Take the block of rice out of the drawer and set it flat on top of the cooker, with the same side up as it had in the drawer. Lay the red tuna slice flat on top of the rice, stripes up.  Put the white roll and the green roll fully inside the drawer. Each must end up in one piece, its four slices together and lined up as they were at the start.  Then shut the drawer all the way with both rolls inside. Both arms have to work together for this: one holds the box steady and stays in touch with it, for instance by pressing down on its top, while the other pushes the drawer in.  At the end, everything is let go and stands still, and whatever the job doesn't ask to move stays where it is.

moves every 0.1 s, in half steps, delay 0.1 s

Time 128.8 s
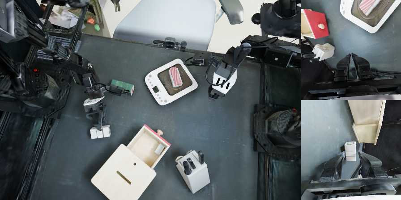C573 R456675278521551416504414449045 L555655299480592466548539579000

R506482525516498498500
R507470521526496496500
R506462515534496497500
R502462510540498496500
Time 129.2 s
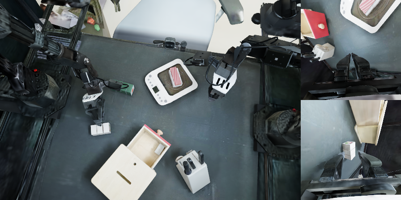C573 R457672282522559423507420441045 L555655299480592466548539579000

R499464504544500495500
R500472502543500493506
R504476497543500493506
R507480495545500493500
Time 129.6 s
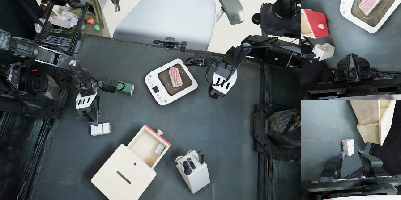C573 R454668283522577440509437423049 L555655299480592466548539579000

R509482491545502491500
R512486486545502489500
R512488484545502489500
R513488482545504489500
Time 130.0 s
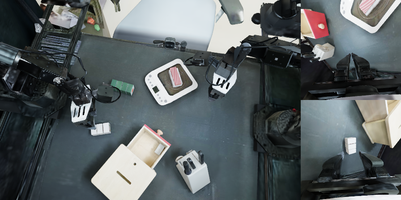C573 R452668281522591464512460409050 L555655299480592466548539579000

R515486481541504488500
R516488485529506490500
R514490486525504492500
R516490485527500494500
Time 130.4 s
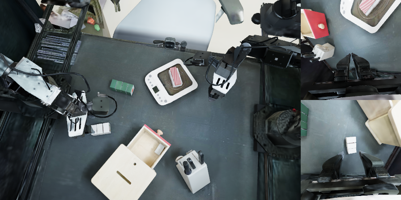C573 R452668279524596485510482402050 L555655299480592466548539579000

R511490482525502494500
R513490482523504494500
R514490484521502495500
R514488486513500494500
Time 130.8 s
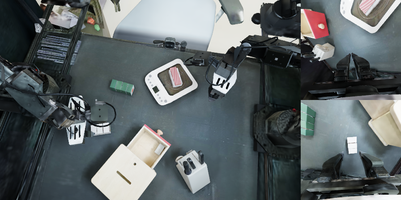C573 R451668278524597500510498401050 L555655299480592466548539579000

R514488488505500493500
R515490490
R515490490
R515490490
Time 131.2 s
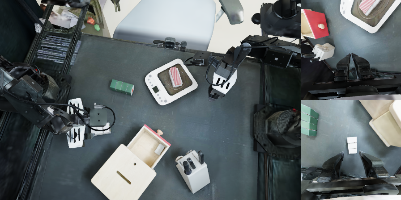C573 R451668278525597505510503401050 L555655299480592466548539579000

R515490490
R511492490
R507496493
R503498495
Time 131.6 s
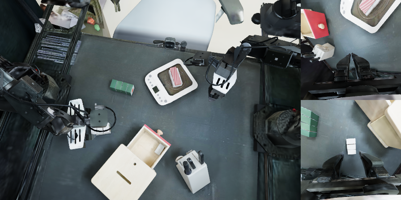C573 R453667277527596505510502401050 L555655299480592466548539579000

hold
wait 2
R504518501500498500500
R510532502500494500500
R509536505500494500500
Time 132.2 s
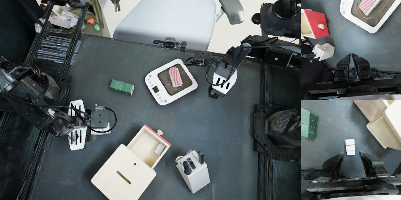C573 R454668276528596504511501401050 L555655299480592466548539579000

R506534511
R502532514
R500530514503496504500
R498526514503496504500
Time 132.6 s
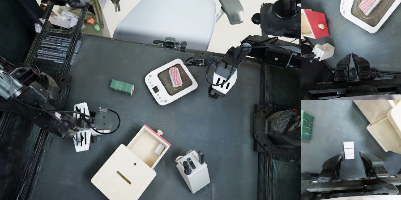C573 R456673275528596504512500401050 L555655299480592466548539579000

R498518514
R498518514
R496520515
R498524514
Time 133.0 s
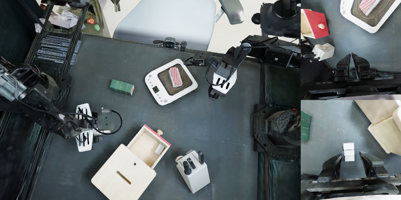C573 R457675275528596504513500401051 L555655299480592466548539579000

R496520513
R494520515
R492518515
R492518515503496504500
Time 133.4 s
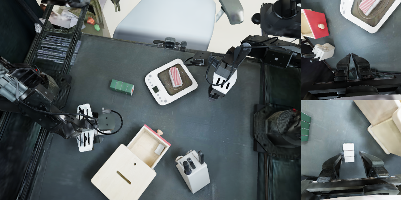C573 R457675275529596504513500401051 L555655299480592466548539579000

R492518515
R490518516503496506500
R490518516503498506500
R490518516503498506500
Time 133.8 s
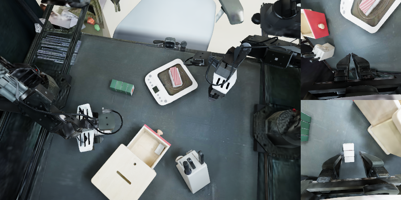C573 R458675275529596504513500401051 L555655299480592466548539579000

R490518516
R490518516
R490518516
R490518516
R490518516
R490518516
R490518516503498506477
R490518516503498506477
R487514518503498506486
R486512514
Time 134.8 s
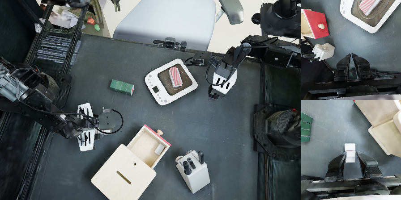C573 R458675276529595504514500401030 L555655299480592466548539579000

R485512510
R486514512
R486514512
R486514512
R486514512
R486514512
R486514512
R486514512
R486514512
R486514512
R486514512
R486514512
R486514512
R486514512
R486514512
R486514512
R491500507
R498486502
R498478500501498504506
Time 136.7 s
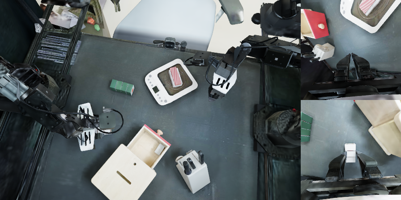C573 R458675276528596505514501401029 L555655299480592466548539579000

R500472502500500502506
R494476503498500500520
R491480505498500500517
R487486506498500498510
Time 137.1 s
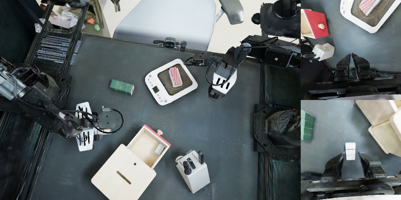C573 R457672276527596505514502401045 L555655299480592466548539579000

R483490507
R477494510
R479498509
R485500510502500502509
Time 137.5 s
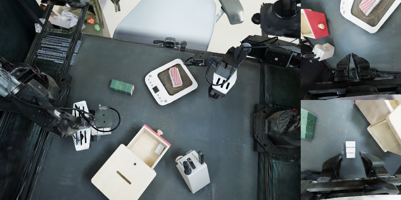C573 R456670276528596504514500401051 L555655299480592466548539579000

R489502508502500502509
R491502509502500502505
R491502507
R493502507
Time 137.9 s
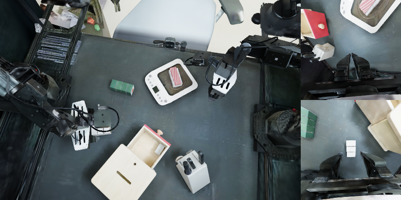C573 R455670276527596505514501401060 L555655299480592466548539579000

R495502505
R496502503
hold
hold
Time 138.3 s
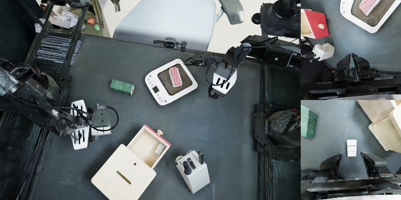C573 R454670277527596505514501401060 L555655299480592466548539579000

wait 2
R504508499500502500500
R506518499500506500500
R508524499
R508526501
